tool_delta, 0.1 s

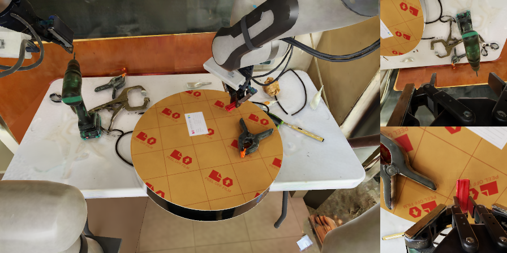R 151 568 616, 2 100 -1, -63 2 78, 21. L -317 298 504, 5 87 50, -100 1 8, 88. Camera 694, -1 75 66, 100 1 0

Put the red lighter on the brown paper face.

R535522490498501518479
